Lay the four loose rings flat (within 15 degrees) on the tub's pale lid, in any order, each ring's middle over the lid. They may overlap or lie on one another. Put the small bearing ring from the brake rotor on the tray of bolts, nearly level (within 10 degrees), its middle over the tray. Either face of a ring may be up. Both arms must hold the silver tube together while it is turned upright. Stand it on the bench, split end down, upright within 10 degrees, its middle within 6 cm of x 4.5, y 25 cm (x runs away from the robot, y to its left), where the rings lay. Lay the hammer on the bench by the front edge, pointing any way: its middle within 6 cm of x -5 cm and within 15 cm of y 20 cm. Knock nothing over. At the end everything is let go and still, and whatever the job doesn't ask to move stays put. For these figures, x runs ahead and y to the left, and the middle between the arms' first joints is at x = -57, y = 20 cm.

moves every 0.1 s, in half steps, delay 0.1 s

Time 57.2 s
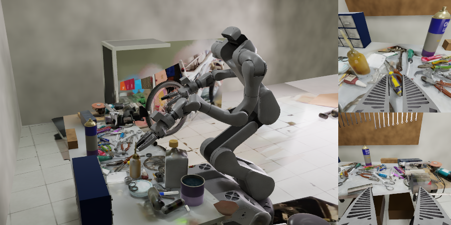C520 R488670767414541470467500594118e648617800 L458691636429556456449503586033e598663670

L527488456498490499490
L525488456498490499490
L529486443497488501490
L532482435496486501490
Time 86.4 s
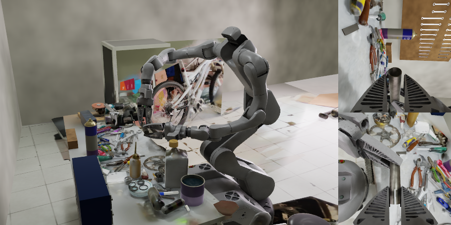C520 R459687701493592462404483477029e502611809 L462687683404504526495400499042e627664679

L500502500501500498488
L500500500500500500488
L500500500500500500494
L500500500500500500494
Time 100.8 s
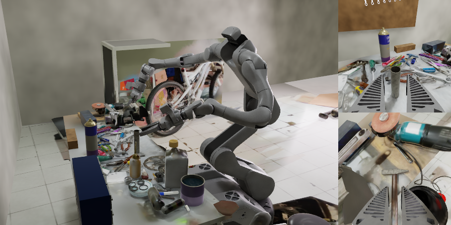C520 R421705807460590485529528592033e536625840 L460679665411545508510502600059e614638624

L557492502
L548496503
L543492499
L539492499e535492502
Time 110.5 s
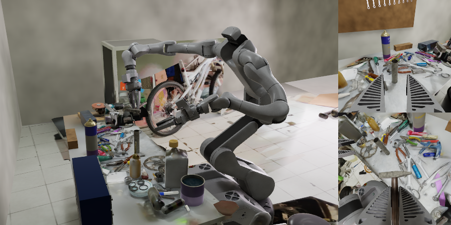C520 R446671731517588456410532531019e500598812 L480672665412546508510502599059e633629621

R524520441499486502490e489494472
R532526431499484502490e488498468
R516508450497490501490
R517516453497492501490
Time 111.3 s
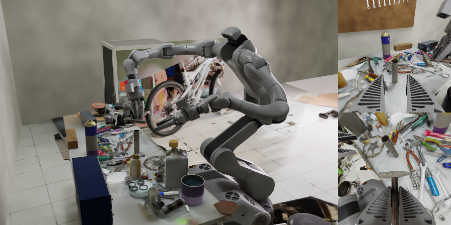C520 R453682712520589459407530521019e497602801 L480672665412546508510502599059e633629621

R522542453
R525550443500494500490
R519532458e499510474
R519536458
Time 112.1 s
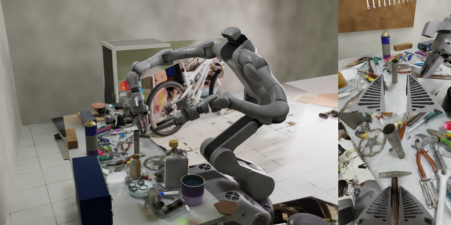C520 R460700697521590462406529517019e498610790 L480672665412546508510502599059e633629621

R507532481
R507532481
R506524483
R507522488
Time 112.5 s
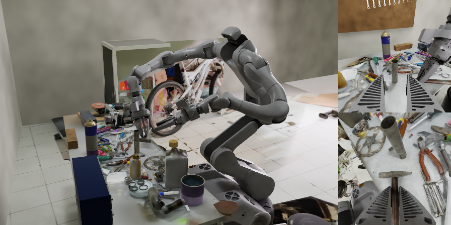C520 R461705695521590462406529517019e499613787 L480672665412546508510502599059e633629621

R505520491
R503516492
R503514492
R503514492
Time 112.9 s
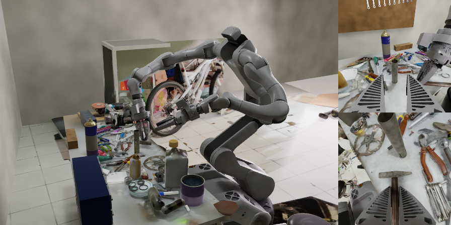C520 R461708695521590461406529517019e499615786 L480672665412546508510502599059e633629621

R502514494
R502514494
R505508493
R505504493
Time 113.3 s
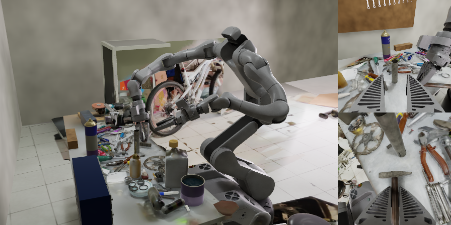C520 R461710694521590462406529517019e500616786 L480672665412546508510502599059e633629621

R503502492
R503500492
R502500494
R504500495
R503502497
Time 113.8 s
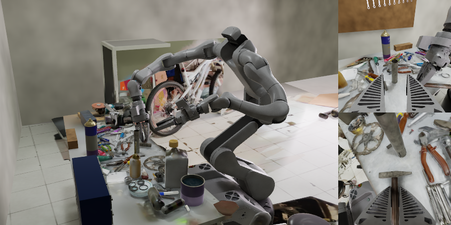C520 R461711694521590461406529516019e500616786 L480672665412546508510502599059e633629621

hold
hold
hold
hold
R500500500502498501514
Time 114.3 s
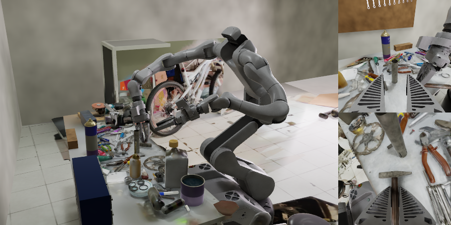C520 R462711694521590461406529516019e500616786 L480672665412546508510502599059e633629621

R500500500502498501512
R499496497499500502509
hold
hold
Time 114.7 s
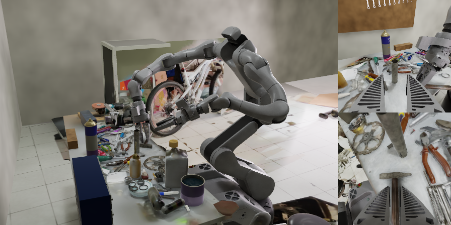C520 R462711694520590462405528515028e500616786 L480672665412546508510502599059e633629621

hold
R497484508501500498505
R494468517501500498505
R486444538502500501510
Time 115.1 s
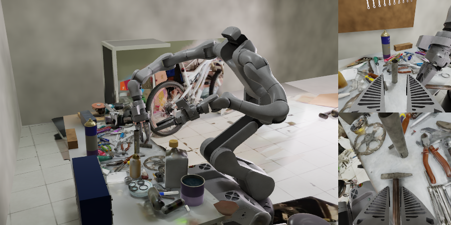C520 R461708694521590461406529515031e499614788 L480672665412546508510502599059e633629621

R488430551501500503508
R490424562499502502513
R492422569500502500511
R492424569502502501514
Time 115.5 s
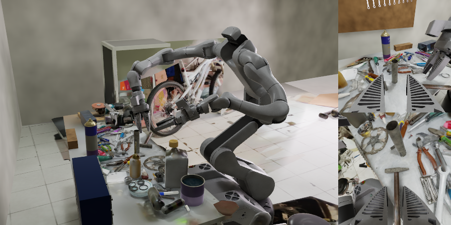C520 R461696704521590461405529515044e498608796 L480672665412546508510502599059e633629621

R492430567502500501510
R495448554500500500509
R493464542501502503506
R497484526
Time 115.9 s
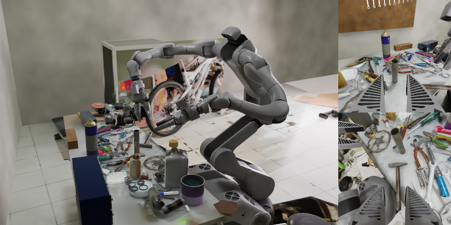C520 R460682715521590461405529515058e499601806 L480672665412546508510502599059e633629621

R500496513
R501500504
R501500504
R501500504
R501500504
R501502504
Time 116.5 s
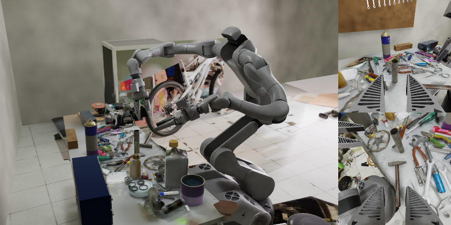C520 R459682716521590461405528516058e499600808 L480672665412546508510502599059e633629621

hold
hold
hold
hold
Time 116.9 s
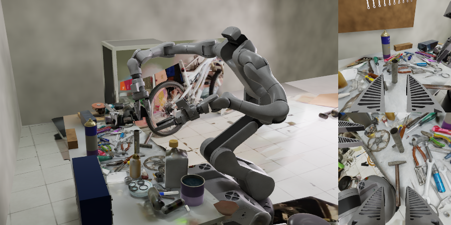C520 R460682717521590461405528516058e499600808 L480672665412546508510502599059e633629621

hold
hold
hold
hold
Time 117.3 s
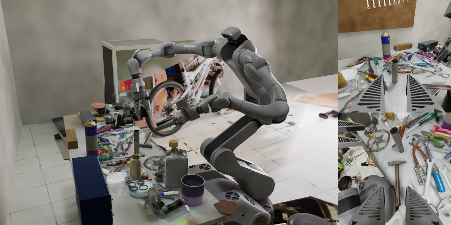C520 R460682717521590461405528516058e499600808 L480672665412546508510502599059e633629621

hold
hold
hold
hold
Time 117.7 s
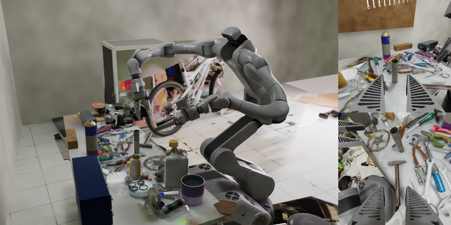C520 R459682717521590461405528516058e499600808 L480672665412546508510502599059e633629621

done
